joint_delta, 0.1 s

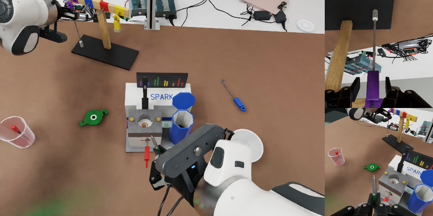R joints 24 -37 52 -152 -4 165 46, 184 -22 339, 60 45 -67, 60 -80 0, 10. L joints -13 34 0 -106 22 194 163, 783 322 220, 74 -25 -63, 33 94 1, 48. Camera 12 5 848, 49 -5 -87, 1 -100 7

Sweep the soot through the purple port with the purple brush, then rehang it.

R500500500500500500500490 L500497497500492488496497
